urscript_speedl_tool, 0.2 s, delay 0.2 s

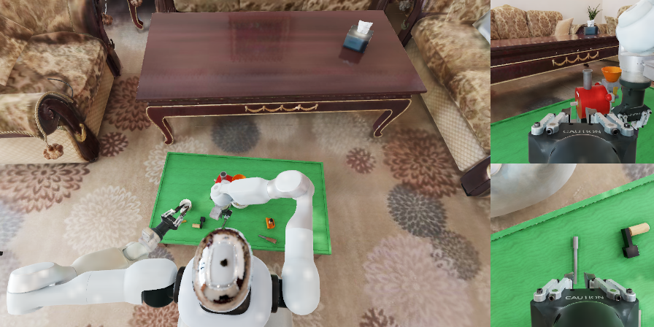R -83 1375 472, -2 100 -3, -91 -1 41, 19. L -251 1199 465, 54 28 79, 82 4 -57, 25. Camera 1651, 2 86 51, 100 -2 0

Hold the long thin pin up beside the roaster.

speedl(in_tool([0.019, 0.006, 0.069, -0.01, 0.02, 0.02]), a=5) # right
rq_move(204) # right
speedl(in_tool([-0.002, 0.001, 0.000, 0.00, 0.00, 0.00]), a=5) # left
rq_move(191) # left
